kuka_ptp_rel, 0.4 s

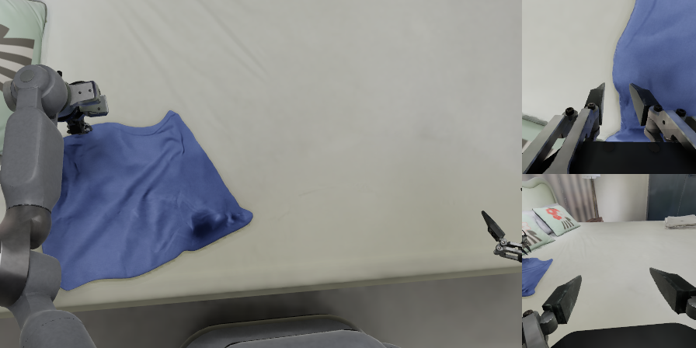R joints -100 74 85 102 28 -3 -67, 304 -448 287, 88 39 -25, 40 -92 -1, 88. L joints 10 -61 13 -40 34 3 68, 624 383 61, 16 -4 -99, -98 -11 -16, 32. Camera 115 25 1357, 26 -2 -97, -9 -100 0

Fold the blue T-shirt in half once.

L: PTP_REL {A1 -0.89, A2 -2.96, A3 0.65, A4 6.60, A5 0.71, A6 -2.49, A7 -3.42}
L: GRIP(32.1)
